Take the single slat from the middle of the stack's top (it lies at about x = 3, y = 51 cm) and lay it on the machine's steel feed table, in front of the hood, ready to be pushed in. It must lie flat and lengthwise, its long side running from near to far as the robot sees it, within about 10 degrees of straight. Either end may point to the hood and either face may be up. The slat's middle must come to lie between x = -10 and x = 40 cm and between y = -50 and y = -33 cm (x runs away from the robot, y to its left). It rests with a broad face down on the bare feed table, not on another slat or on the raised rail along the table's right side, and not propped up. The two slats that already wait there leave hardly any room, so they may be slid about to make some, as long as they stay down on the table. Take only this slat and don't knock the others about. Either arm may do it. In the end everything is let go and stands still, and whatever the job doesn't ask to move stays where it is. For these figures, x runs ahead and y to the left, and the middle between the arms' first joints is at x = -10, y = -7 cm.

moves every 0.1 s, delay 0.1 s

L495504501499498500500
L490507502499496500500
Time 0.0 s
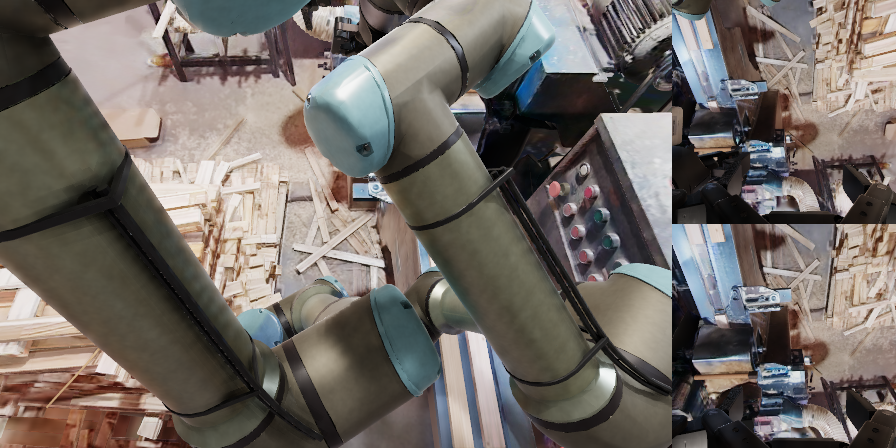C562 R512605380502587550400498507088 L477571355506589546400502508088

L475517504498491500500
L465524506497488501500
L449536509495482501500
L441542510494479501500
L434547508493476500500
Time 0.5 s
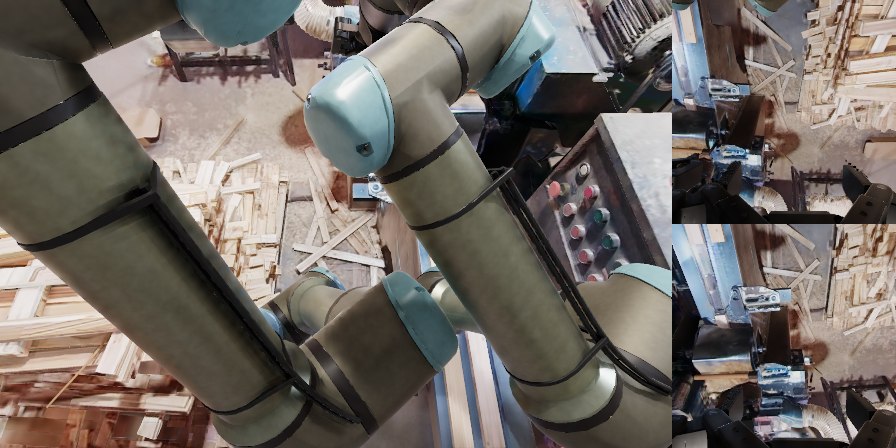C562 R512605380502587550400498507088 L462581357497591542400501491088

L434548506493475499500
R504499497 L435550502493475498500
R508498493500501500500 L436551500493474498500
R520496484500503500500 L438553496493474497500
R529494477500506500500 L438553493494474497500
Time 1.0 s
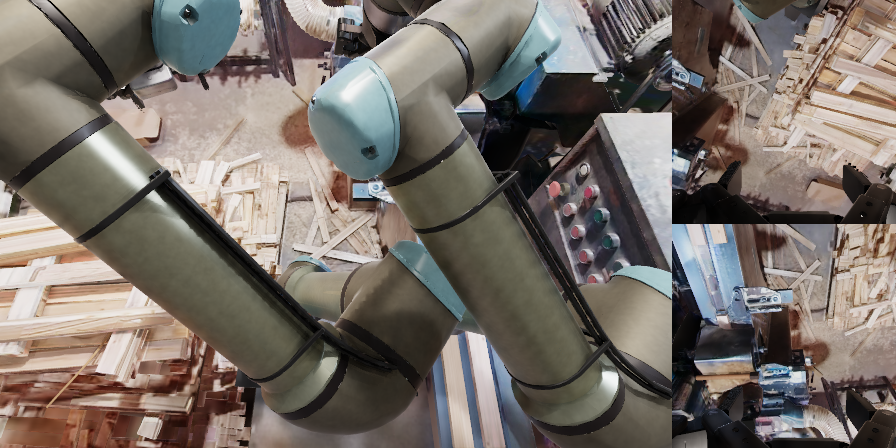C562 R514605378503587550400499508088 L433604357486595528412501453088

R540491468500507500500 L440554489494474496494
R546490464500508500500 L441554486494474496494
R550489461500508500500 L443556483494473495492
R550489461501508500500 L443557480495473495500
R549489461501508500500 L445557476496473494494
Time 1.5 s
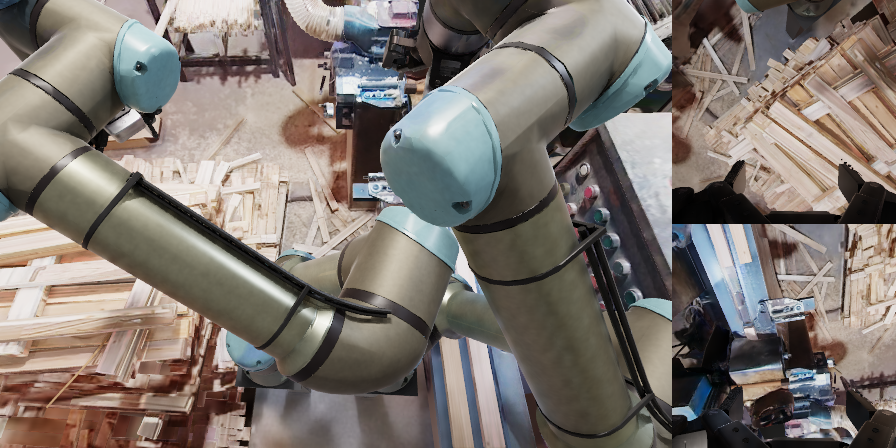C562 R533601364508587549402499519088 L406628351484598512438500421081

R549489460500509500500 L446557474496473494500
R549489460500509499500 L448557471497473494493
R549489460500508499500 L450558471497473494500
R549490461500508500500 L451557469498473493493
R549490461500508500500 L451556470498474493500
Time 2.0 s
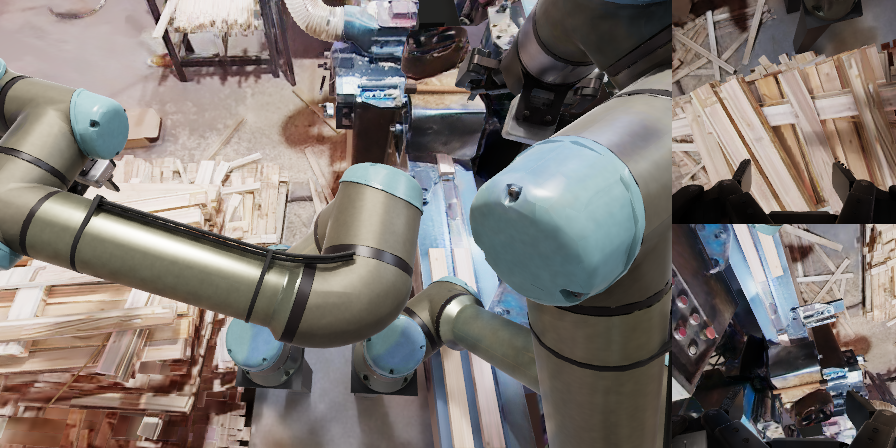C562 R556597348516587547405500531088 L383654338491600502476500403073

R544491465500508500500 L457549474499477494495
R538493469500506499500 L463542478500481495500
R526495479500505500500 L476528485500487496500
R518496486 L484519490500491497500
R507498495 L494508496500496499500
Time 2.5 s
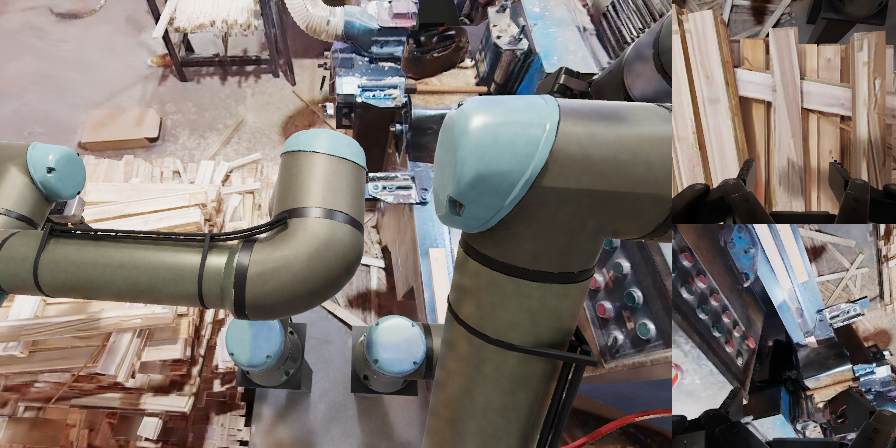C562 R573593334520587546409500541088 L367673327499600500506500400067

R504499498 L497504498
hold
hold
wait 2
L494504500
L489509500
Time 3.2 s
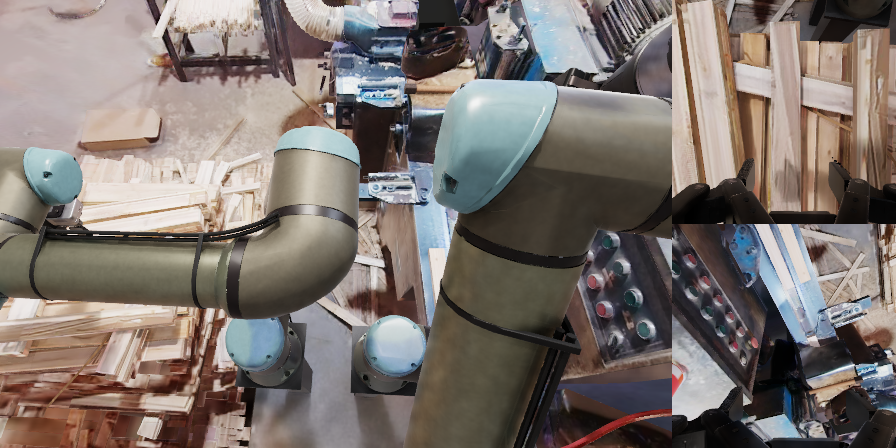C562 R575593334521587546409500541088 L366675326500600500509500400067

L476521499
L467529499
L460539498500499500500
L461543499
L472542499
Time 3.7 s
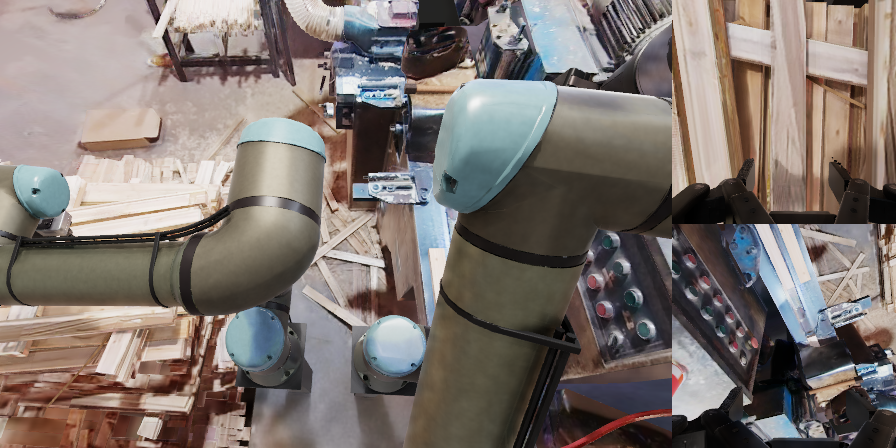C562 R575593334521587546409500541088 L353686325500600500509500400067

L483537499
L494526499
L497520499
L499510500500499499487
L500505500500499499487
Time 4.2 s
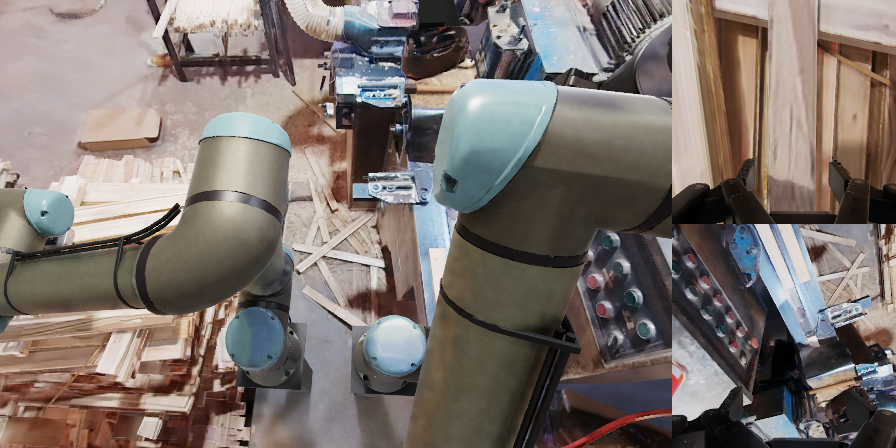C562 R575593334521587546409500541088 L347699325500600500510500400067

L500501500500499500460
L500500500500500500460
L499500500500500500460
L500499500500500500460
L500495500500500500460
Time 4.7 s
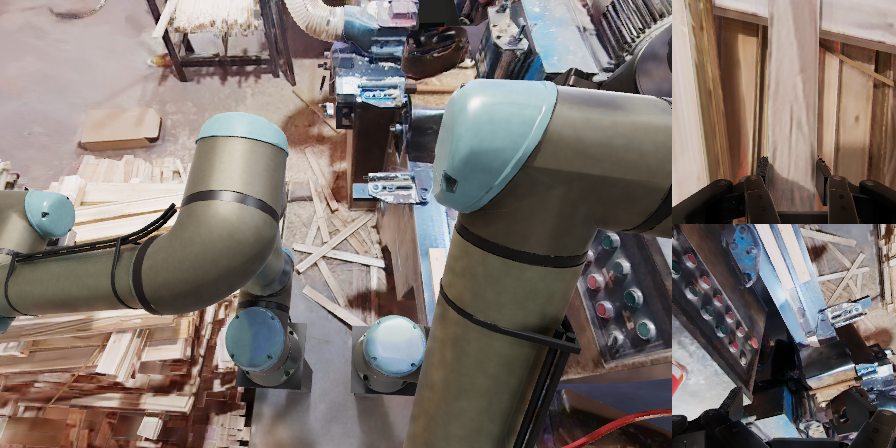C562 R575593334521587546409500541088 L347700325500600500510500401042

L500491500500500500460
L500479500
L500469501
L504464507
L508467513
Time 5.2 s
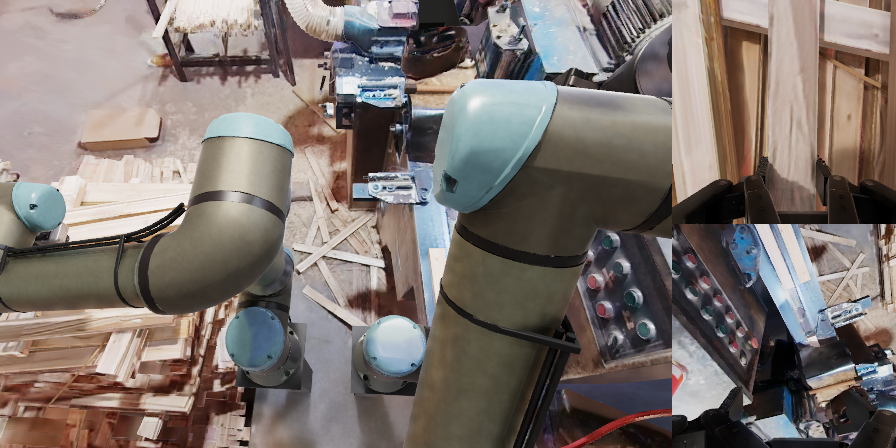C562 R575593334521587546409500541088 L348693325501600500510500401042

L509477514
L506485510
L503494505
L501496502
L500498501
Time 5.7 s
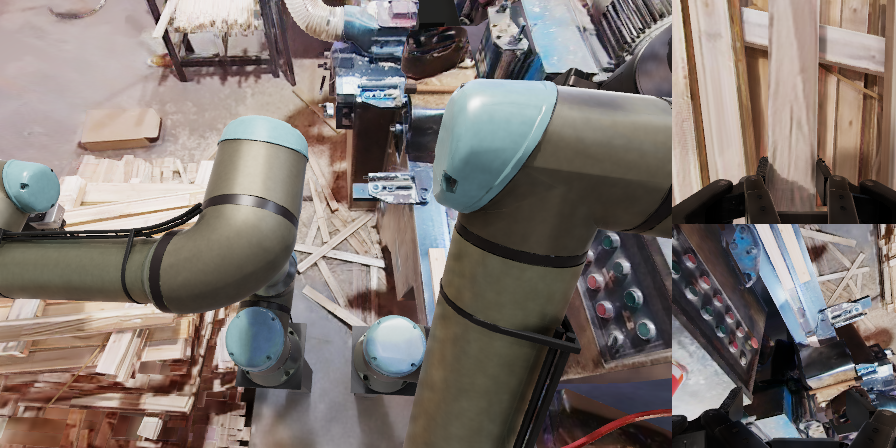C562 R575593334521587546409500541088 L350685329501600500510500401042

hold
hold
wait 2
L504499505500501500490
L508499510500502500490
L520498524500505500490
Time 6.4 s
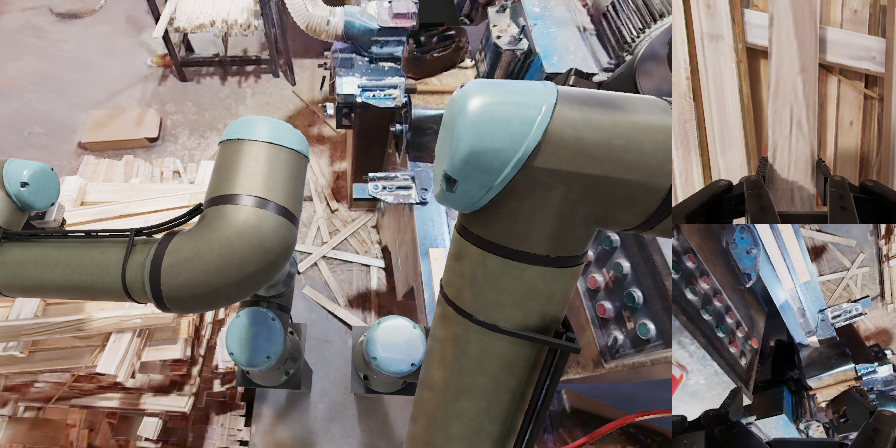C562 R575593334521587546409500541088 L351685331500600500510500400042

L529498534500507500490
L543497548500510500490
L550498554500511500490
L559500556500512500490
L563502554500513500490
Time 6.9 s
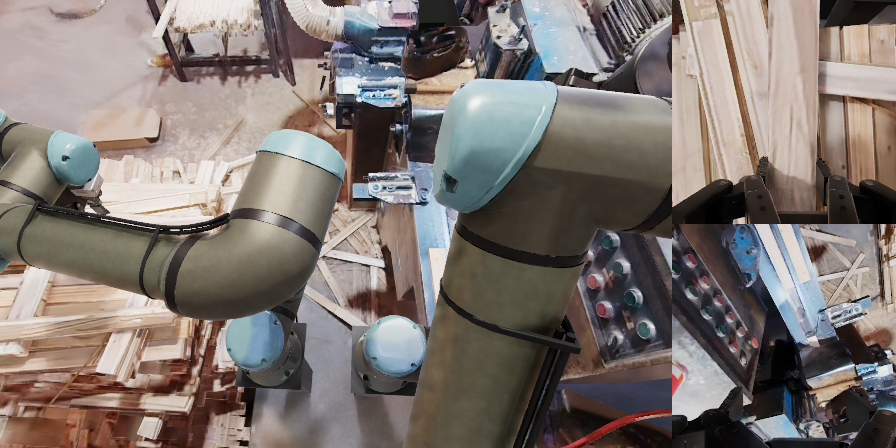C562 R575593334521587546409500541088 L366683350500600500497500400042

L567505549500513500490
L568507546500512500490
L571511541500511500490
L572512538500512500490
L575515533500512500490
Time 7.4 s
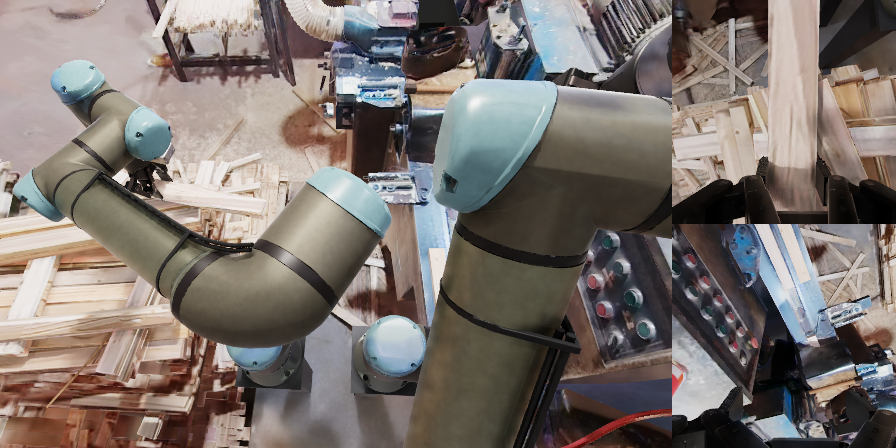C562 R575593334521587546409500541088 L396686372500600500478500403042

L575516530500511500490
L577518527500510500490
L576518526500511500490
L577520523499512500490
L578521520499512500490
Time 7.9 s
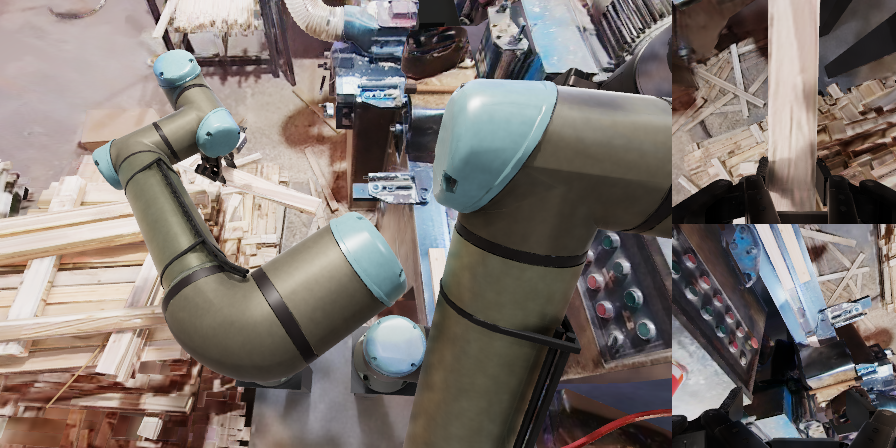C562 R575593334521587546409500541088 L429693387500600500461500408042

L578523513499512500490
L579524509500512500490
L578526501500513500490
L578528497500514500490
L576530489500515500490
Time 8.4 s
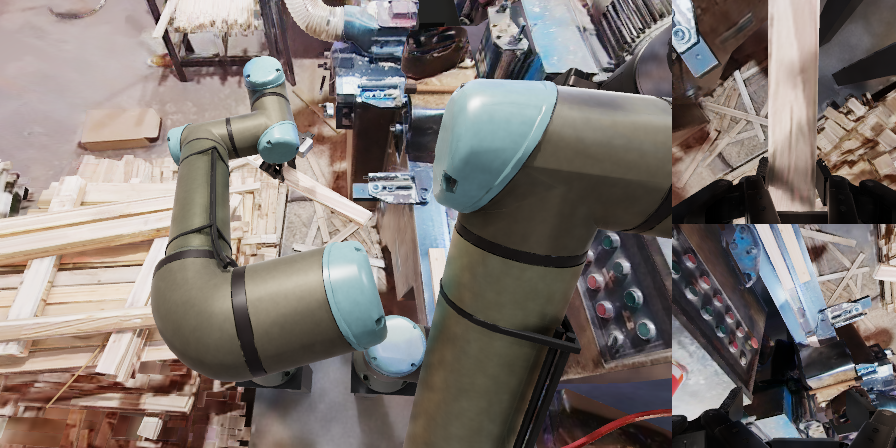C562 R575593334521587546409500541088 L465703393500600500444500417042

L576530484500515500490
L574531477500515500490
L573532473500515500490
L570532470500515500490
L570532468500515500490
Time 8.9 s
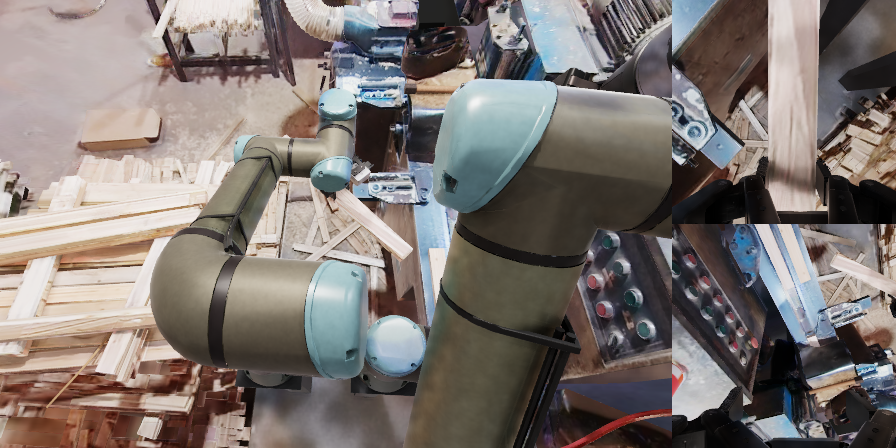C562 R575593334521587546409500541088 L499716386500600500426501433042

L568529465499517501490
L568528461499519501490
L565523455500523501490
L563519451500524500490
L555514447500526500490
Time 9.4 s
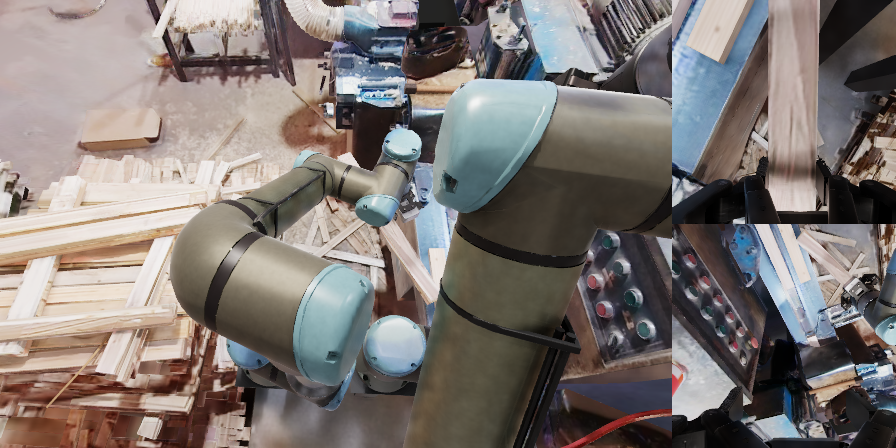C562 R575593334521587546409500541088 L530728370500600500409500458042

L549511447500525500490
L536507451500521500490
L526507453500516500490
L513506456500511500490
L508505454501509500490
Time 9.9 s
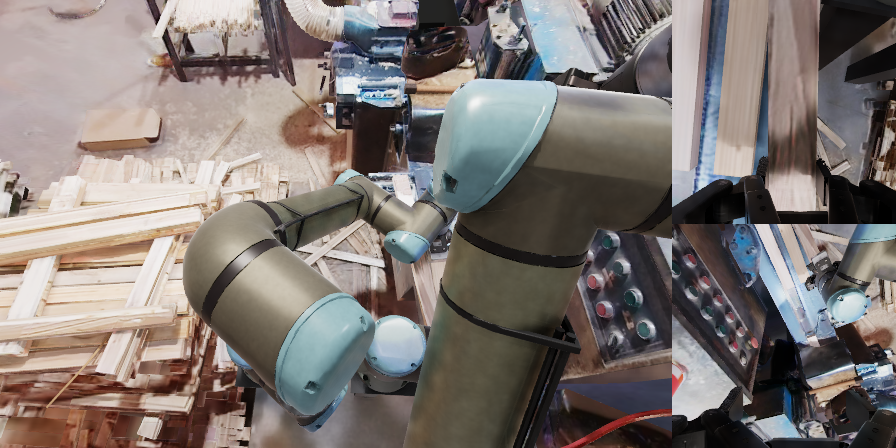C562 R575593334521587546409500541088 L549732349500600500401500489042

L502506454500506500490
L500507455500505500490
L499506465
L500505474
L500503489
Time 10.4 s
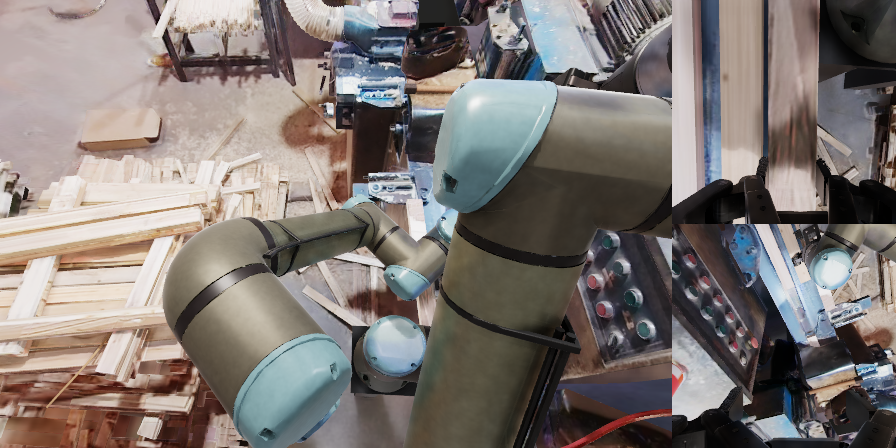C562 R575593334521587546409500541088 L551735330500600500400500498042

L499502495
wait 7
L501502500
L501504500
L502509500
L503513499
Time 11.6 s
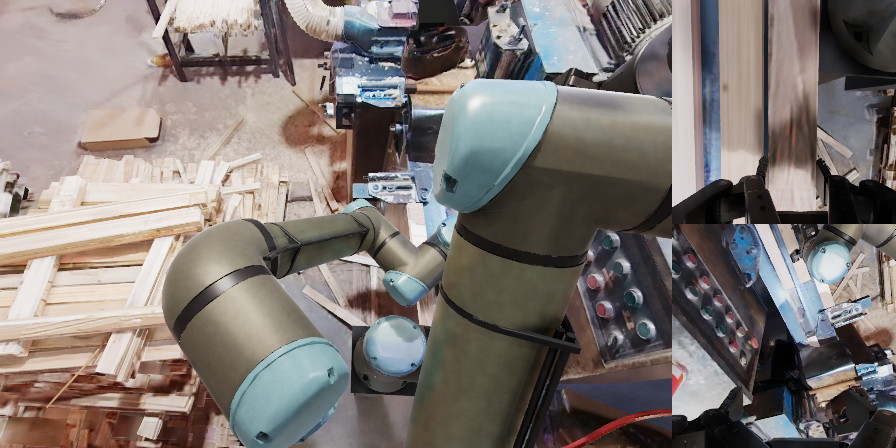C562 R575593334521587546409500541088 L552736328500600500400500498042

L506513499
L509510498
L512505499
L515502499
L515500499
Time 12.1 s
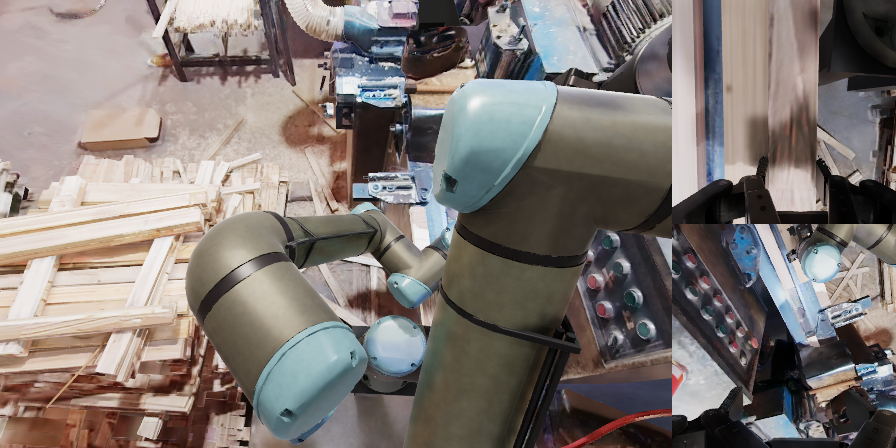C562 R575593334521587546409500541088 L555740328500600500400500498042

L515500498
L511500499
L509500499
L504500499
L502500499
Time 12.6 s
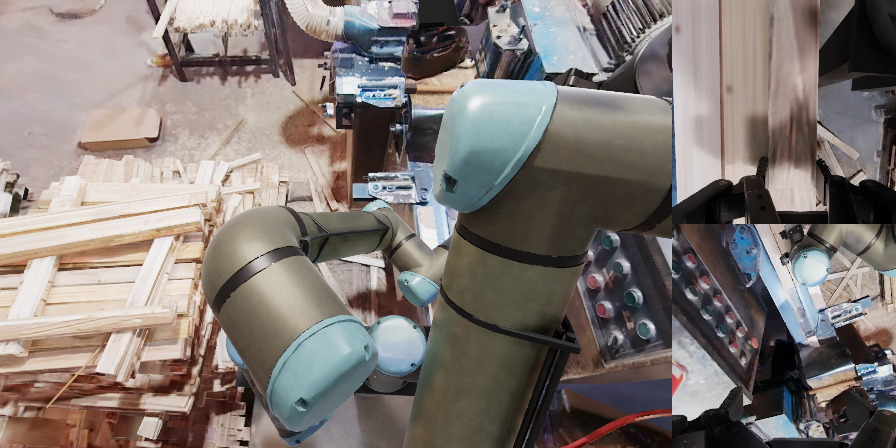C562 R575593334521587546409500541088 L560740328500600500400500498042

L500501500
hold
L500500500500500500524
L501500500500500500524
L501499500500500500524
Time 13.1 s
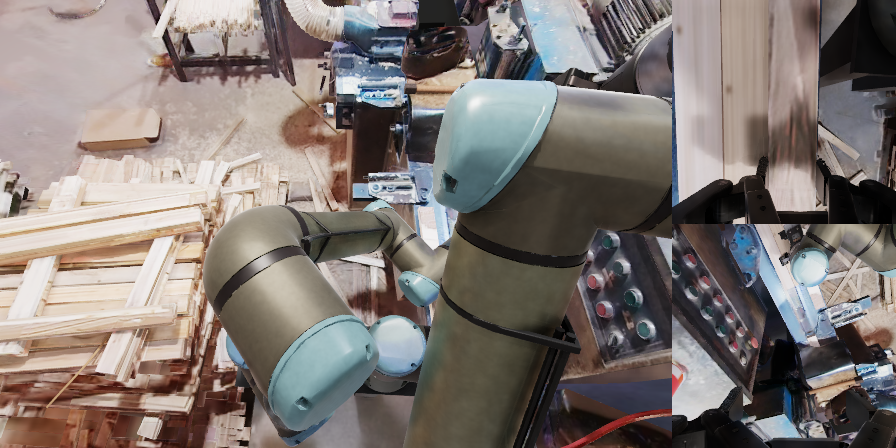C562 R575593334521587546409500541088 L560740328500600500400500498045

L501499500500500500517
L500495500500500500506
L500490500
L500477501500500500509
L500468502500500500507
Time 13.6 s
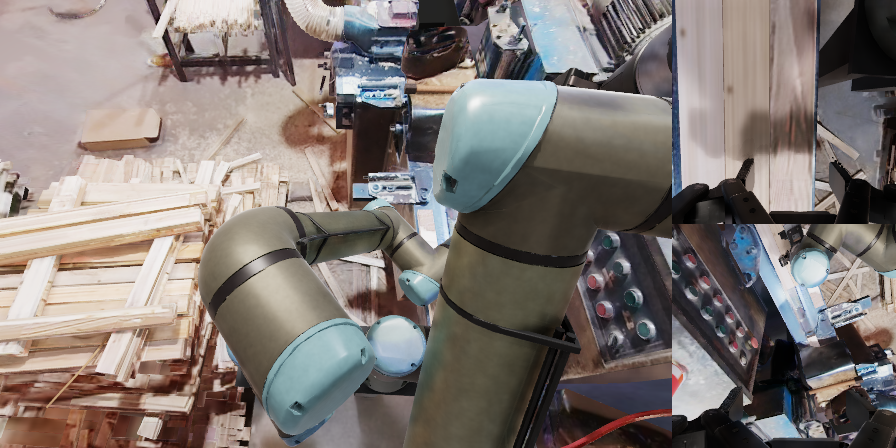C562 R575593334521587546409500541088 L560738327500600500400500498068

L499456507500500500514
L497451511500500500508
L496452515500500500511
L496459515
L497473511500500500505
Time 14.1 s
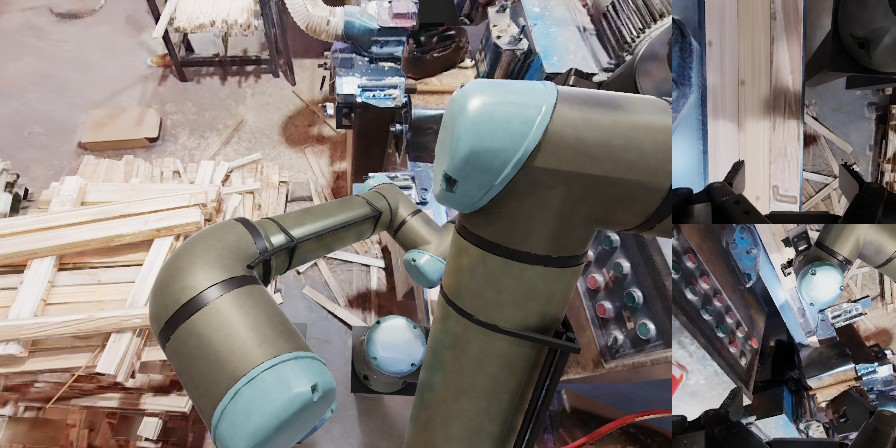C562 R575593334521587546409500541088 L559719331500600500400500498084

L498482507
L499492503
L500496502
hold
hold
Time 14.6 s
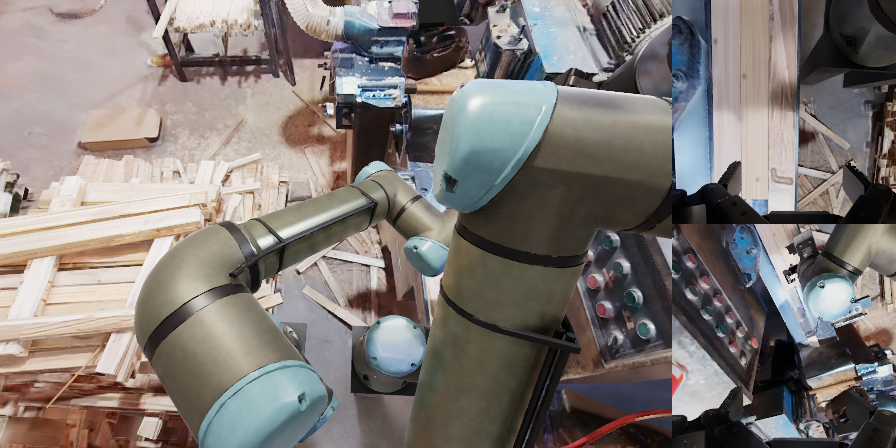C562 R575593334521587546409500541088 L558713334500600500400500498088

hold
hold
hold
hold
hold
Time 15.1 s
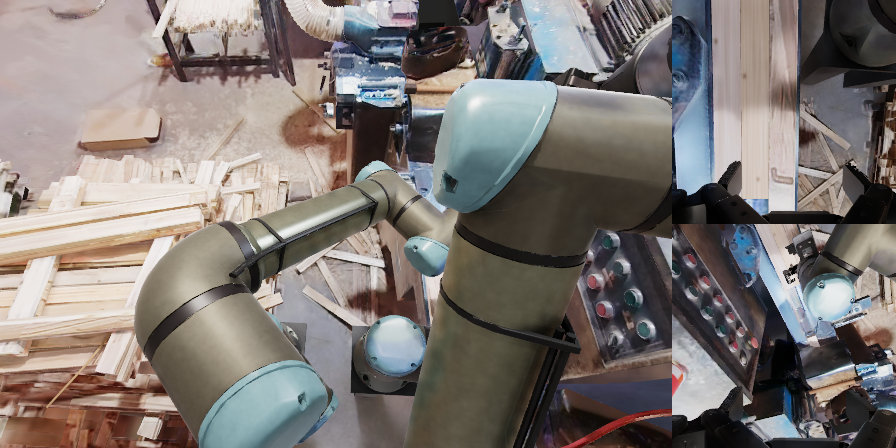C562 R575593334521587546409500541088 L558713334500600500400500498088

hold
hold
hold
hold
hold
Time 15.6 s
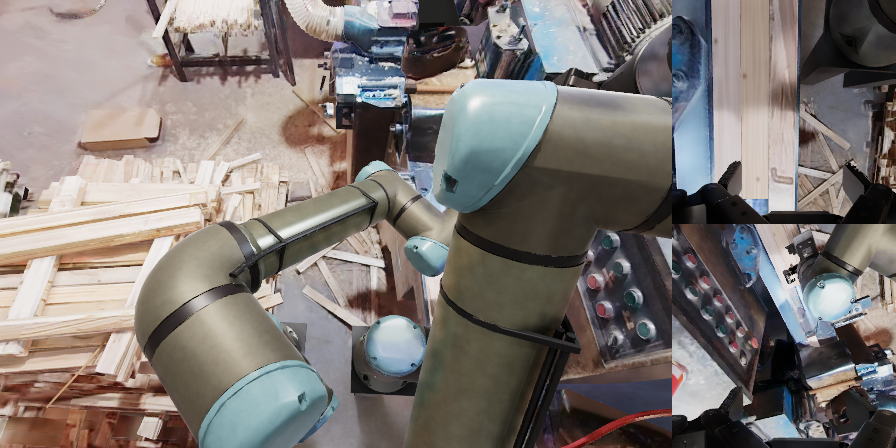C562 R575593334521587546409500541088 L558713334500600500400500498088

done
